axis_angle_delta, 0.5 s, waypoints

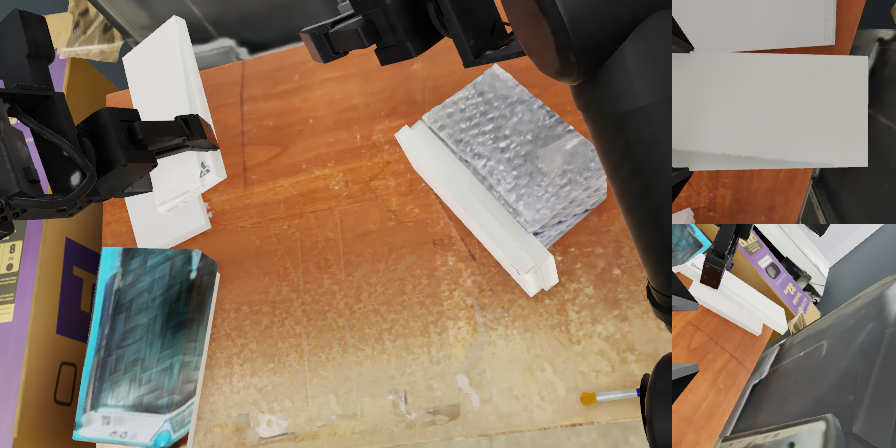R 488 -96 213, 36 75 -55, 65 -63 -43, 40. L 456 96 116, 31 -29 -90, 14 -93 35, 80. Camera 106 -225 739, 36 25 -90, -8 -95 -29

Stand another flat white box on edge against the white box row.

right position: 1.9 5.0 2.2; rotation: 0.55 0.20 -0.81 31.0; gripper: 4.0
left position: -1.1 -7.5 5.1; rotation: -0.88 -0.38 -0.27 22.5; gripper: 6.8
